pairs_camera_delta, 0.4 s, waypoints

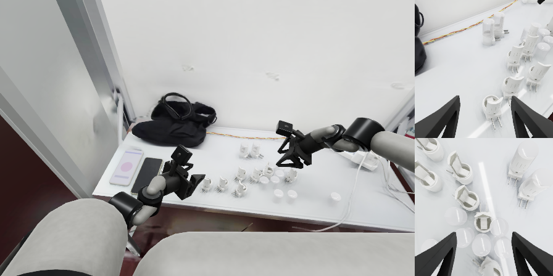R 243 65 679, -54 45 71, 32 -67 67, 56. L -35 105 636, 65 -15 74, 69 51 -50, 53. Base. Camera 645, 1 -70 -72

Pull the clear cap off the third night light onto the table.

R: position x=-44 y=-70 z=+58 rotation rx=+1.1 ry=+8.2 rz=+9.3 grip=-1 | L: position x=-20 y=-30 z=+9 rotation rx=-0.2 ry=+15.4 rz=+16.1 grip=+1
